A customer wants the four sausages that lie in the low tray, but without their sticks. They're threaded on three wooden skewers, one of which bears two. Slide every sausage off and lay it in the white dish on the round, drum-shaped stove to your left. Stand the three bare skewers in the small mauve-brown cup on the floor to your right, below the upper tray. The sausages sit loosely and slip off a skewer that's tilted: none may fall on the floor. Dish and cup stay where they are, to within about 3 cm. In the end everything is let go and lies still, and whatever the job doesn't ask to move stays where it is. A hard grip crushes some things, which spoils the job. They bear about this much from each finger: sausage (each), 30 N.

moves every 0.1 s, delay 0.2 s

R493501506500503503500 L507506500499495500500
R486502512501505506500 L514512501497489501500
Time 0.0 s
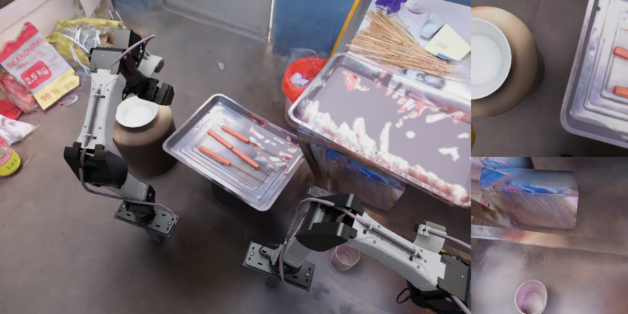C556 R606696320530554579594500465094 L435675426516588544594500466094

R476501519501508509495 L521518501496482501495
R471497525501510510495 L522521503496476501495
R469497528501511511492 L522525505495472501492
R469499527503513513494 L522526506494469501492
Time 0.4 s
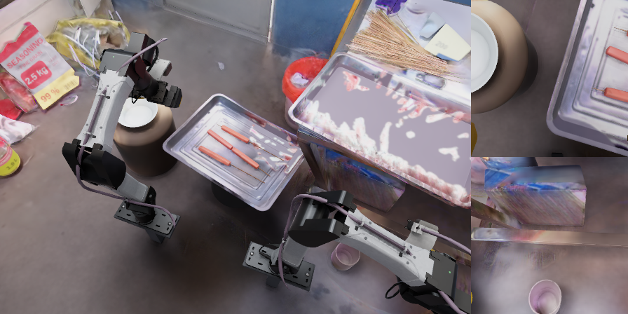C556 R601699323530555578591507460091 L442679425513590542596499472091

R469501526504513514494 L522525506495468501492
R469502526504514514500 L522524506496468501492
R469503526505513514495 L522524505496468500492
R469503526506514514500 L523524504497468500492
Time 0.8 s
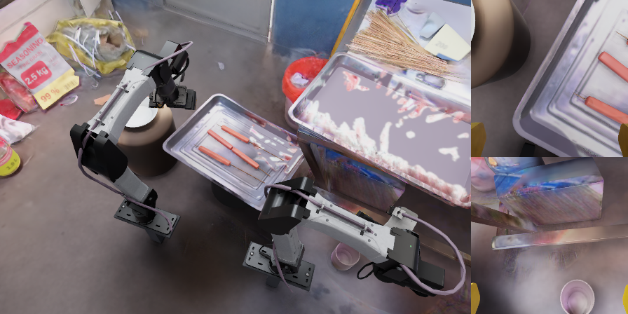C556 R591700332532558575585517451082 L452688425502593536600499495079

R470504525507513514495 L524523504497469499492
R470504525507513514500 L525521504497469499492
R470505524508512515494 L526519505498470498492
R470505524509511515500 L529516507500470497493
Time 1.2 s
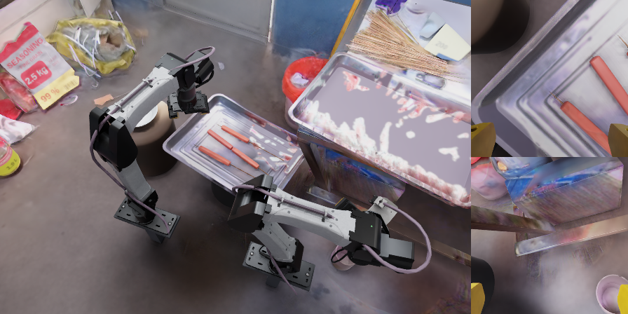C556 R580702341533558574577529443076 L461698426492596527597502523067

R470506524510510516495 L530515507500471496492
R470506524510509517500 L531516507500471496493
R469506523510507518495 L531518505499471495492
R472506521510506517500 L530517503498473495493
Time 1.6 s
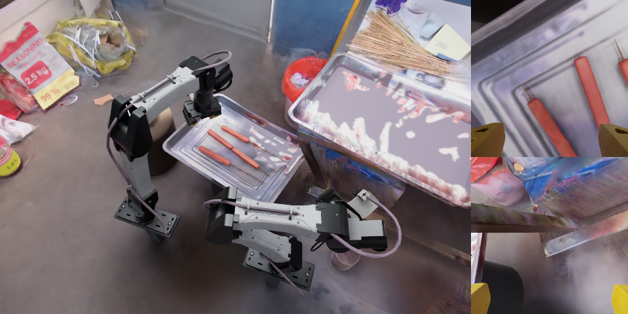C556 R570704349532556576569542441070 L470707427487597520588502548055

R481504514507505513500 L523510502499480495500
R484504511506504513500 L518505502500485496500
R486503510505503510500 L515501502501489496500
R486502510504501508500 L514501503501491496500
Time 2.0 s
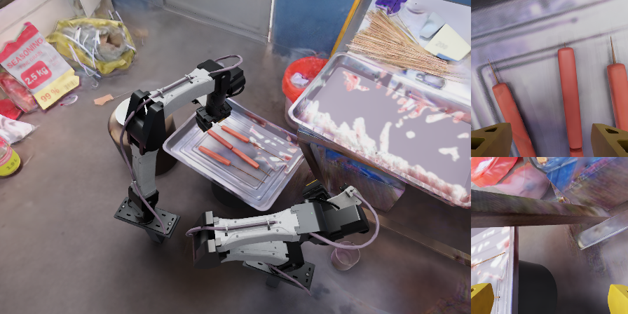C556 R560705356526553581562555444066 L478713427485598513574502567047

R488501509504501507500 L513502502500493497500
R492501506503502505500 L511501503500494497500
R493500505502502504495 L510499503501496498500
R494500505502501503495 L508498503
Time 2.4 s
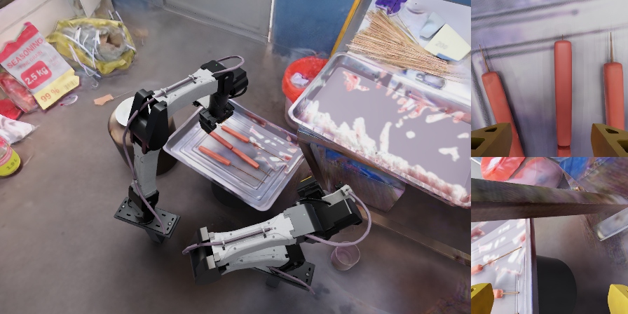C556 R556706360520552583557563447066 L480715427485598512568501573047

R494500505502501503500 L508497503
R494500505502501503500 L507497503
R495500504 L506497504
R497500502 L504498503
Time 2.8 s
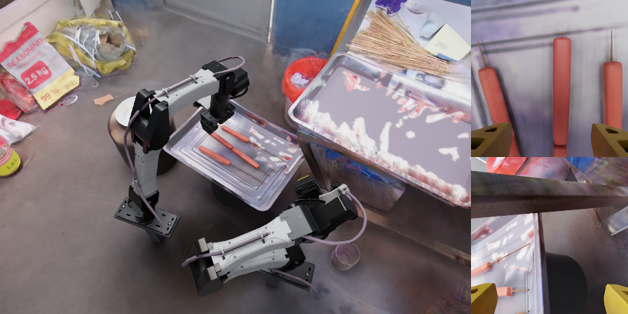C556 R553707361517551584554567449061 L481715427486598511566501575047

L502499501
R501498500
R501498500
R501498500
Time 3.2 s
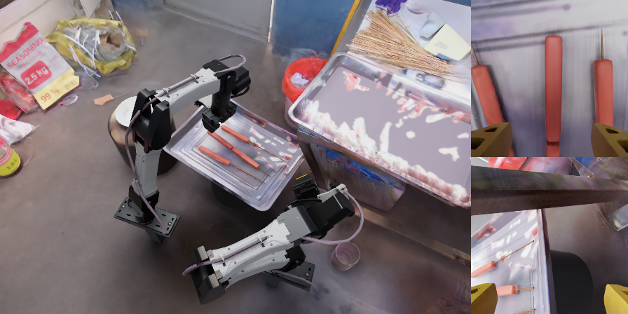C556 R552707362516551584552568449061 L482715428487598512566499575047

hold
hold
hold
hold
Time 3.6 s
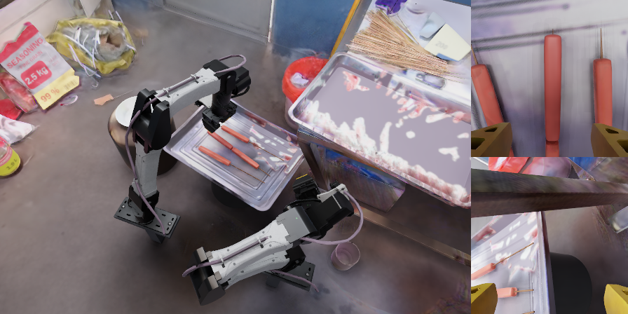C556 R552707362518550585553568449061 L482714428487598513566499575047

hold
L504509497500501500495
L507519494500501500495
L510531489499500501494
L508540484497499502500
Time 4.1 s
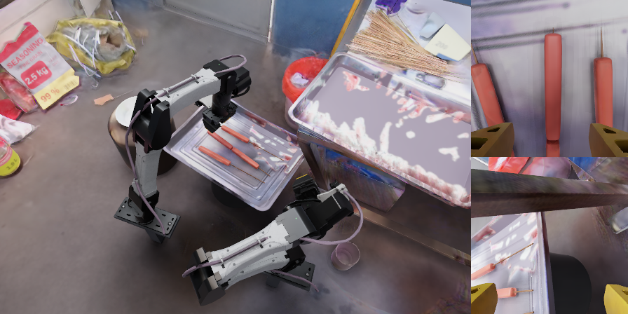C556 R552707362518550585553568449061 L483715428487598513566499575044

L508541483497499502500
L508540483497499502500
L507535484498499502500
L505531485498498502500
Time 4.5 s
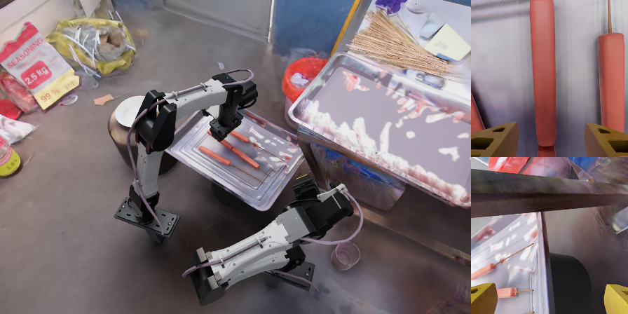C556 R552707362518550585553568449061 L488725425488598513567498574039

L500525489498498502500
L496522493499498502500
L494516496499499502495
L493512496498499502495
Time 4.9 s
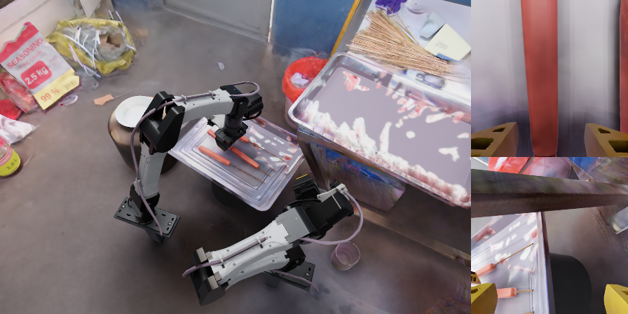C556 R552707362518550585553568449061 L492733421488598513567498574039

L494509496499500502492
L494509496499500502492
L494509496499499502492
L494508496499499502492
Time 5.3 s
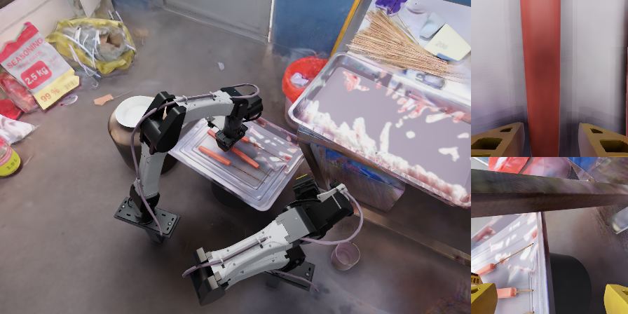C556 R552707362518550585553568449061 L491734421488598513567498575030

L495505497499500502492
L497503499500500501492
L498502500500500500492
L498502500500500501493
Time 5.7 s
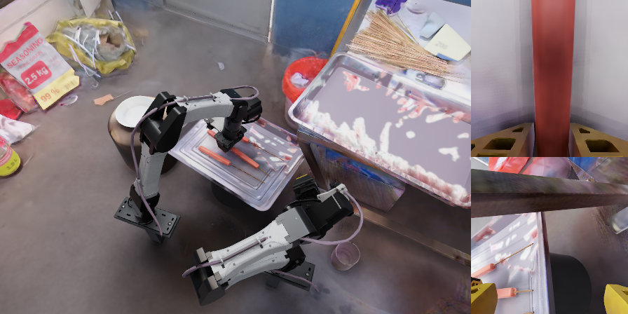C556 R552707362518550585553568449061 L490736420487598512566500575018

L498502500500500501495
L498502500500500500495
R491502507502497504500 L498493500500500500506
R483504513503495508500 L498483500
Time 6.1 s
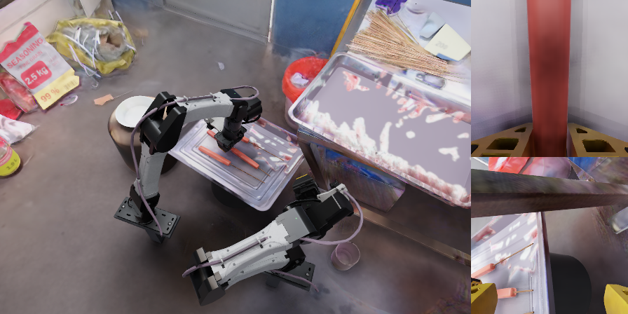C556 R552707362518550585553568449061 L490736420487598512566500575017

R473507519504494514495 L495471502502500499500
R471508521504496518495 L494459506503500497500
R470508521504498521493 L492451512506500494500
R472509520503500523495 L487446518507500492500
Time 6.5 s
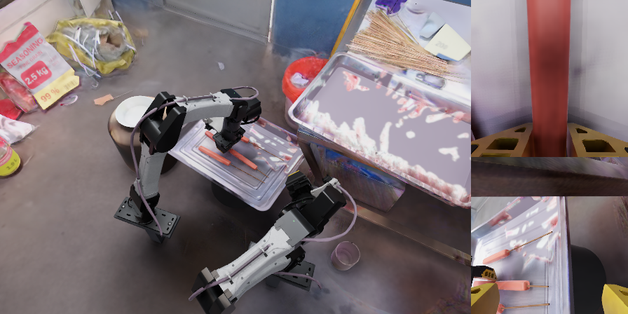C556 R545707368505546589557572460058 L488735418483598509566504575017

R473508520502502524494 L479448522507499492500
R473507521501502524500 L475453523506500493500
R473505521500503524495 L473457521506500493500
R475506522499504524500 L472459520506501494500
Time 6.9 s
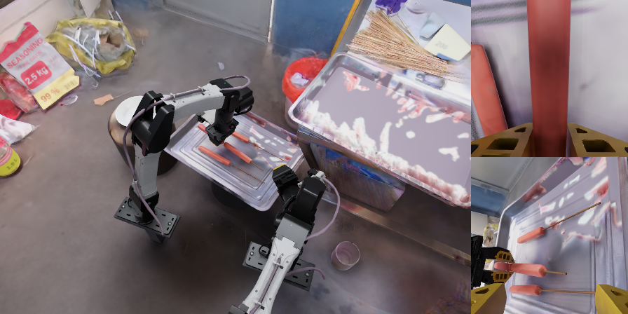C556 R532708376486538592548584473050 L482726421485598510564502576017

R476508522497506523495 L471460518505501494500
R476507522497506523500 L469462517504502495500
R477505523497507522495 L470462517504502495500
R478504523497508521500 L471461517505502494500
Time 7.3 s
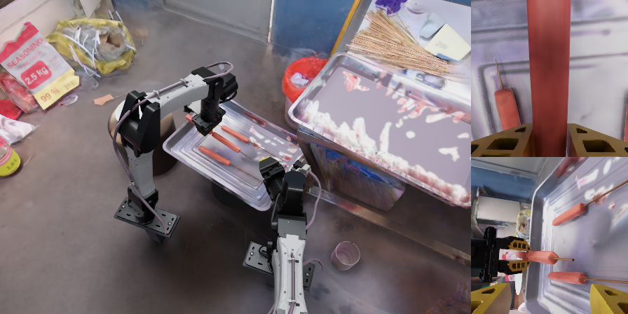C556 R519706384472528592531593481044 L471719426487599511562500578017

R478504524497508520495 L472459517506502493500
R481503523497508518500 L474460516506502494500
R491505517496509513500 L482465513506503494500
R494504515497508511500 L489470510506503495500
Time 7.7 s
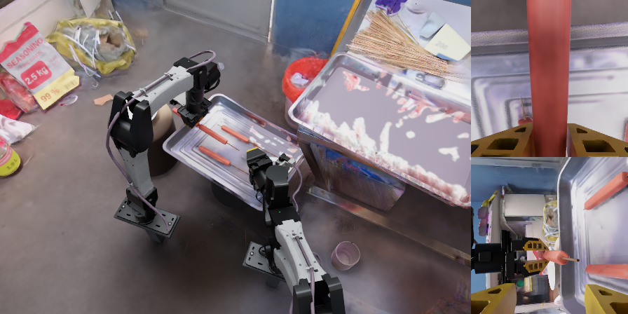C556 R507704391466518592512598485038 L460714431487599510561500579017

R494498515500508510500 L492472507506503495500
R492499514500506509500 L493472507506502495500
R494499512499506507500 L494472507506501495500
R497498510499506506500 L495473506506501495500
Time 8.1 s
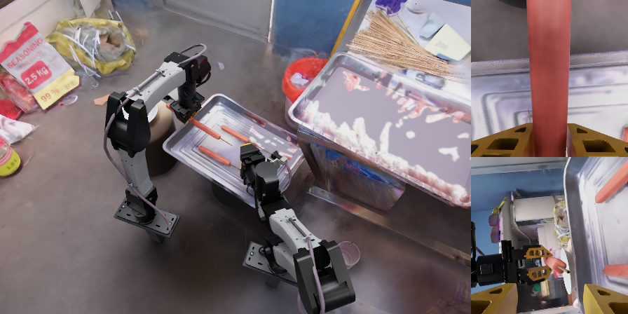C556 R501705396467515593500599484037 L456711433488599510562499579017

R498495510500505505495 L497475505506501495500
R498492511502505505495 L499476504506501496500
R496491511502504505500 L500476503506501496500
R496491511502504505500 L500476503506500496500
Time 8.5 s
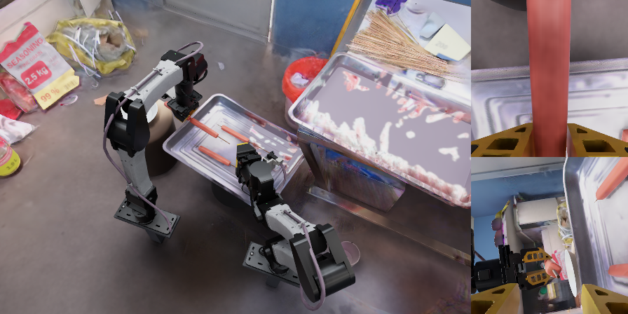C556 R499706398468514594496599484034 L455710434489599510562499578017

R495490511502504506500 L500476503506500496500
R497489510502504505500 L500481503506500496500
R499489509501504504500 L499489502503500498500
R501487508502503503500 L499497501
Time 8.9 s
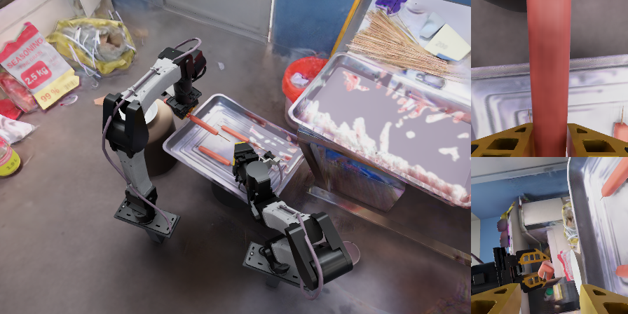C556 R497706399469512594492599485033 L455706434491599513562495578017

R500487508502503503500
R500488508502503502500
R500488508502503502500
R500490506502502502500
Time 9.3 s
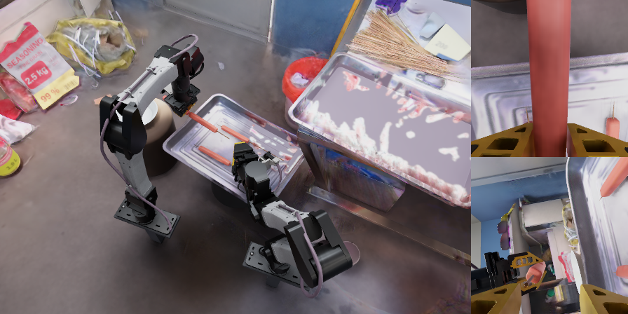C556 R497706399470512595491598485033 L454704435493599516562492578017

R500495503
R500498501
hold
hold
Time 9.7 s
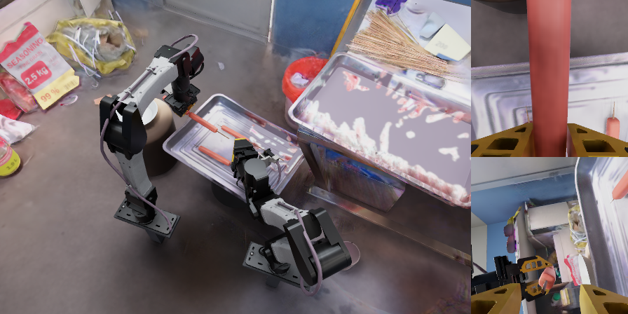C556 R497703401471510595489598487033 L454704434493599515562492578017

hold
hold
hold
hold
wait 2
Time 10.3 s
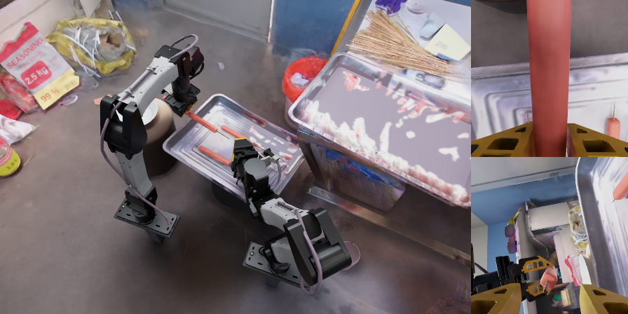C556 R497703401472510595489598487033 L454704435493599515562493578017

hold
L506501493
L511502486
L515502482
L516503480
L512502480
L508501482
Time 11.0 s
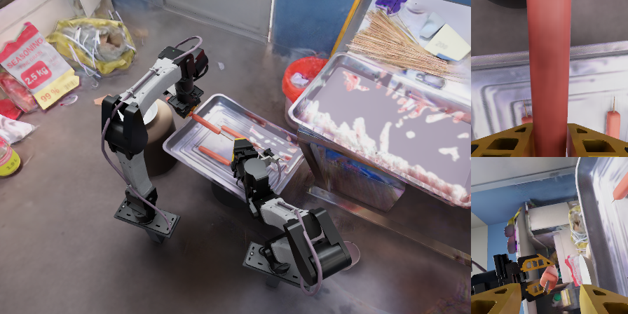C556 R497703401472510595489598487033 L458704433493599515563493577017

L504500485
L503499486
L503498486
L504498485
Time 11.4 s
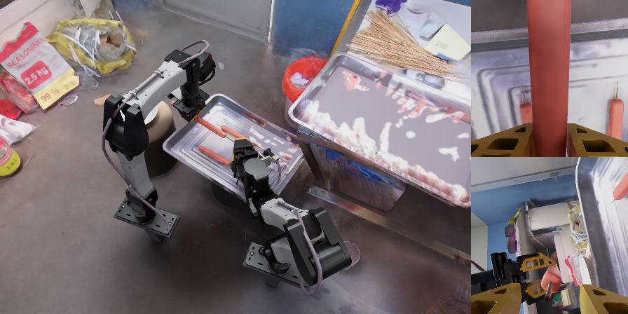C556 R497703401471509595489598487033 L462705430493599514563493578017

L504498486
L502499487
R500500500500500500495 L499499489
R500500500500500500495 L498499490
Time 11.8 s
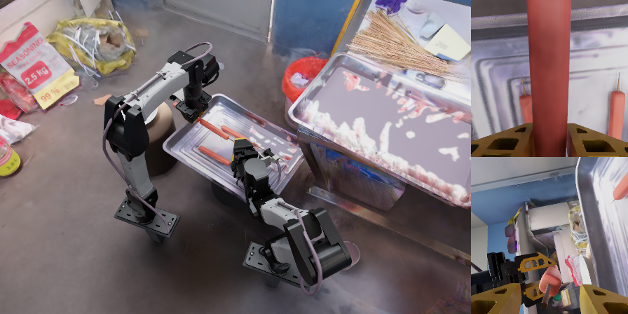C556 R497703401471509595489598487033 L464705428493599514562493578017

R500500500500500500492 L497498491
R500500500500500500492 L497498491
R500500500500500500492 L497498492
R500500500500500500492 L497498492
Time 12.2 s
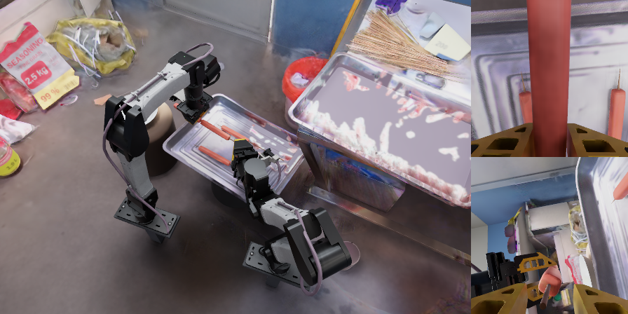C556 R497703401471509595489598487024 L465705427493599514562493578017

R500500500500500500492 L497498494
R500500500500500500493 L497500497
R500500500500500500494 L498501499
R500500500500500500495
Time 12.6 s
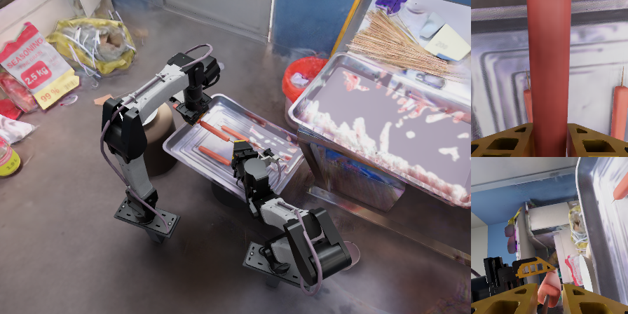C556 R497703401471509595489598487012 L464705425493599515562493578017

R500500500500500500495
hold
hold
hold
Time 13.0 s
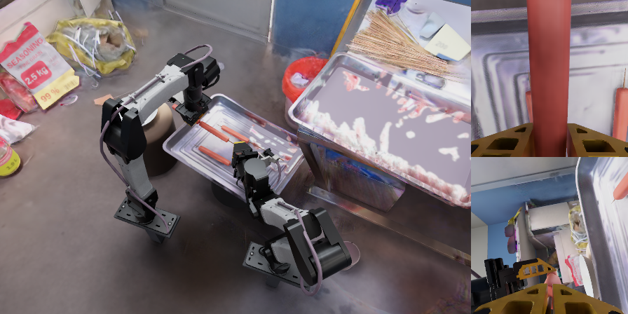C556 R497703401471509595489598487002 L464705425492599515562493578017

L492501506
L484500513
L474501520
L468500525
L468500528
R502500501 L469500530500504499500
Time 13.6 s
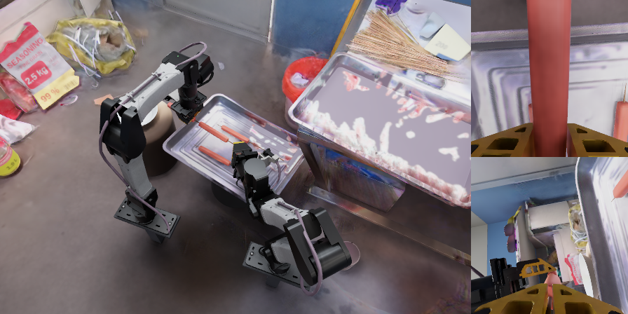C556 R496703401471510595489598487002 L458705428491599514560494580017

R503500501 L470500533500504499500
R503500501 L471501535500505498500
R503500501 L472501535500505498500
R502500501 L472501535500505498500
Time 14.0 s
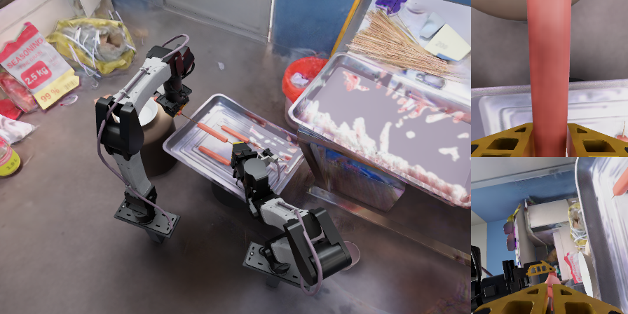C556 R496703401470510595489598487002 L446704436490599514559495580017

R502500501 L471505533500505498500
L470510530500504499500
L469517523499504499500
L470522519499504499500
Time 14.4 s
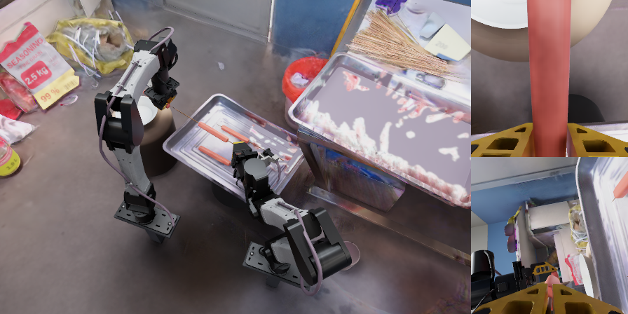C556 R497703401471509595489599487001 L435705444490599513560495580017

L469527514497504499500
L471532508494504500500
L480527506494504499500
L483524505495504499500
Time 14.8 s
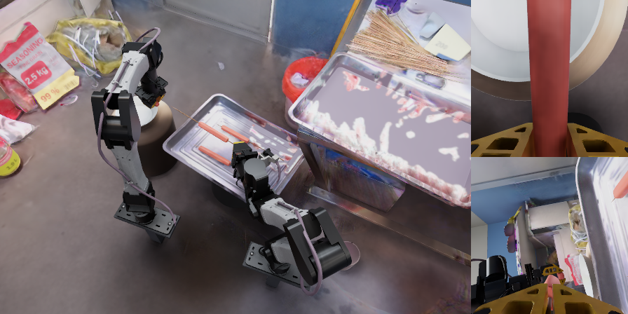C556 R497703401471509595489599487001 L424710449489598515560494580017

L484522506497503499500
L484522505497502499500
L486521504496502499500
L489518504496502499500
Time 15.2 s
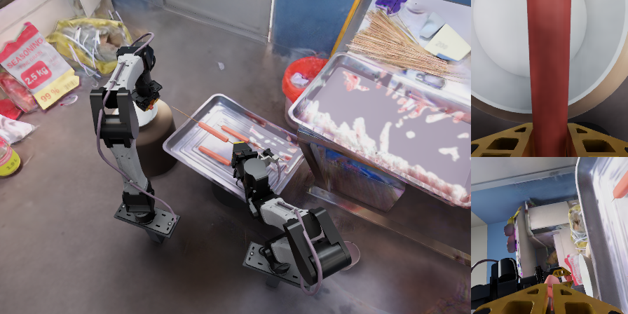C556 R497703401471509595489599487002 L418715450488598513561497579017

L490517504496502499500
L491517504497501499500
L490517504497501499500
L490517504497501499500
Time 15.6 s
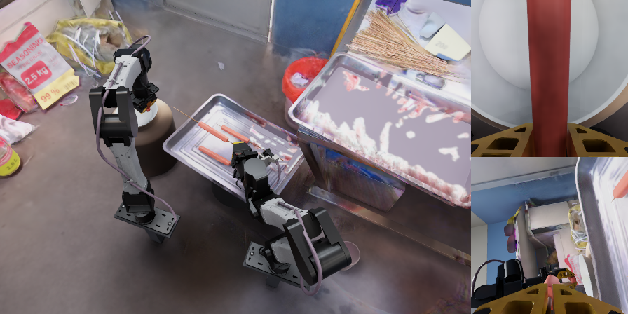C556 R497703401471509595489598487002 L415717451488599512562498578017

L490516504497501499500
L492515503497501499500
L494513503497501499500
L496512503497501499500
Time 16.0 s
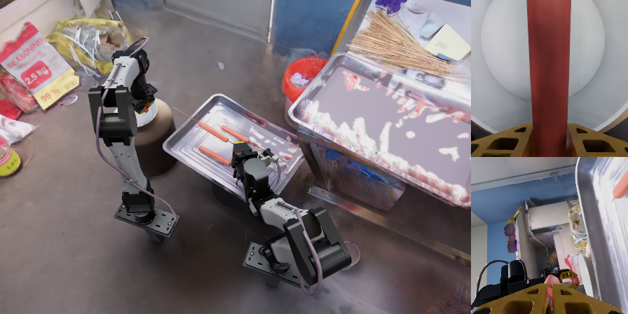C556 R497703401471509595489598487002 L413719451488599512562499578017

L496512503
L496511503
L496511503
L497508503
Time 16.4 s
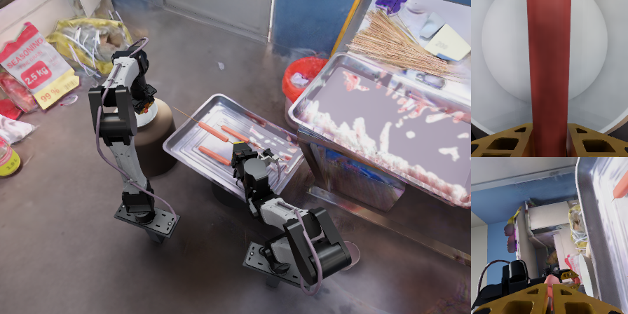C556 R497703401471509595489598487002 L412720451488599511563499578017

L499504502
L501501502
L501499502
hold
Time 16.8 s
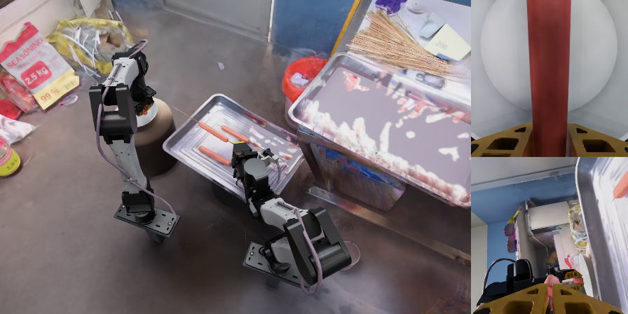C556 R497703401471509595489598487002 L411723451488599508563501578017

hold
hold
hold
L501508502
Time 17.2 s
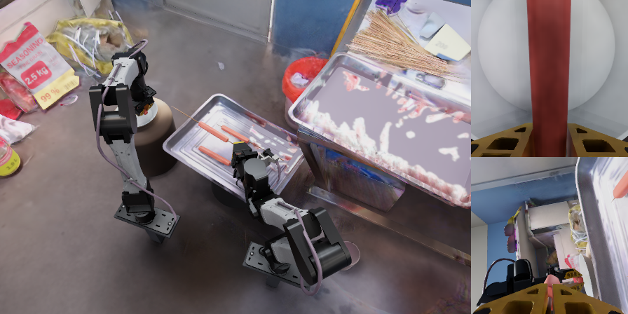C556 R497703401471509595489598487002 L412723451489599509563501578017

L503517502
L503521499
L504522493497499499500
L504514494497499499514
L504508494498499500514
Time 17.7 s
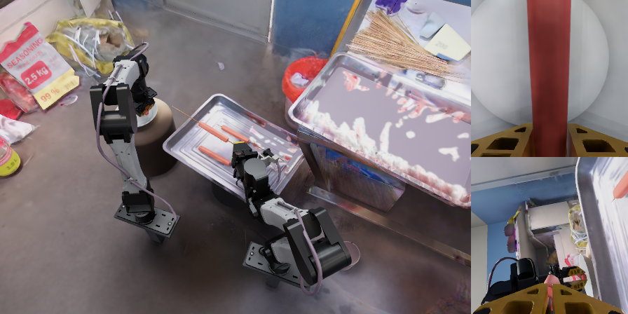C556 R497703401471509595489598487002 L411726453488599511563499578017

L503505495498500500508
L503505495
L503505495
L503505495
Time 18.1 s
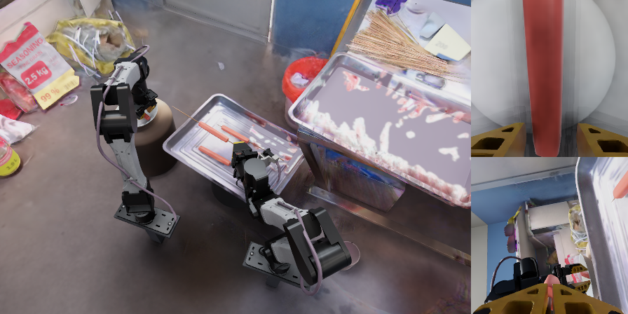C556 R497703401471509595489598487002 L412728453489599511563499578030

L504494496
L503481497
L508468499501499500500
L514457505505500500500
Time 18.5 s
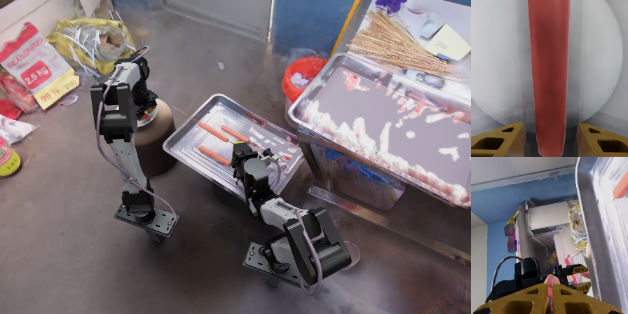C556 R497703401471509595489598487002 L412728451489599508563501578030

L523456505507500499500
L529456502508500499500
L532455500509499498505
L533452499510498498505
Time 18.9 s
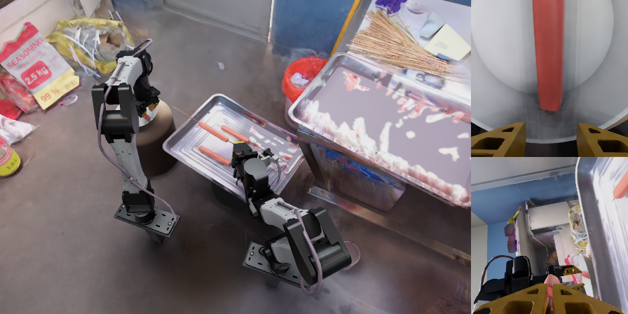C556 R497703401471509595489598487002 L417721450489599504563503577030

L533451498511498497505
L534453497510498497500
L534455494510498497500
L535458492510497497500
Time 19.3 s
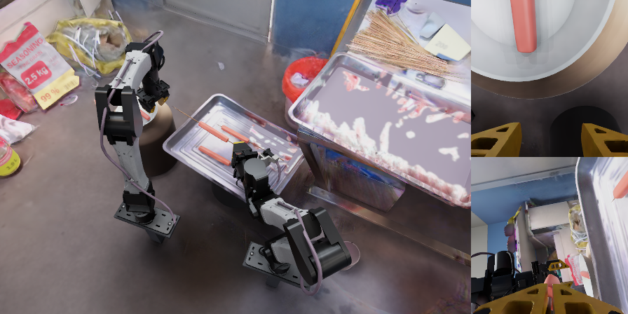C556 R497703401471509595489598487002 L427712448491599507564501577036

L535461487509497496500
L535464484509497496500
L534468481509497496500
L534471478509497496500
